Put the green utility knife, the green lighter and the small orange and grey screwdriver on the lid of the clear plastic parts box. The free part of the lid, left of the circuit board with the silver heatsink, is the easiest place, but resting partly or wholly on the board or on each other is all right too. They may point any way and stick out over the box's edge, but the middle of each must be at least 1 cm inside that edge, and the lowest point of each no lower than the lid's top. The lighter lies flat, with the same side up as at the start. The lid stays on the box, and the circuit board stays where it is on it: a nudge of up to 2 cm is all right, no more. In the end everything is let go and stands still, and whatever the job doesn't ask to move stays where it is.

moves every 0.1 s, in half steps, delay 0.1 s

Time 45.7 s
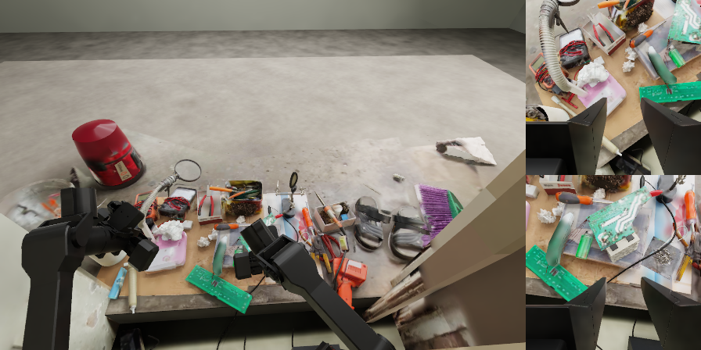C546 R503663319490587548598500519035 L421641324519583553585514449033

hold
hold
hold
hold
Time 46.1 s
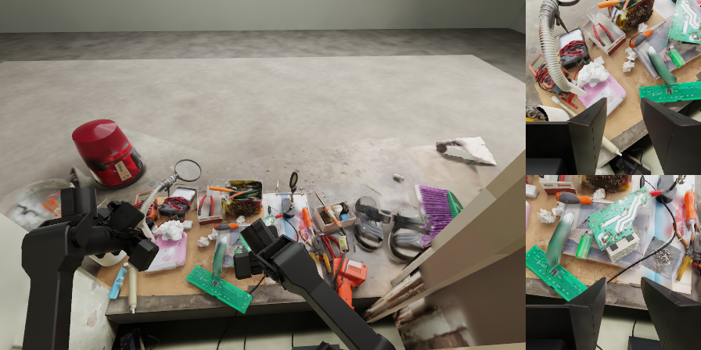C546 R503663319490587548598500519035 L421641324519583553585514449033

hold
hold
hold
hold
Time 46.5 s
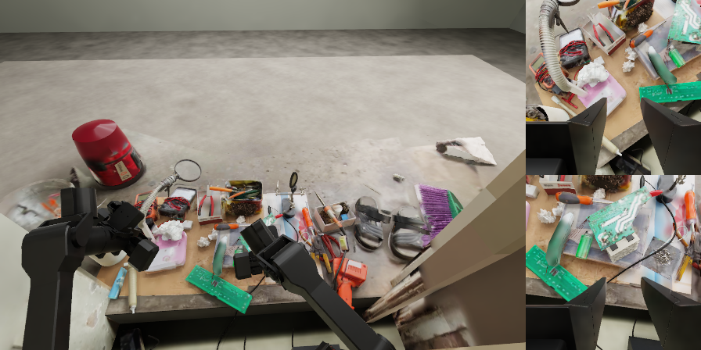C546 R503663319490587548598500519035 L421641324519583553585514449033

done
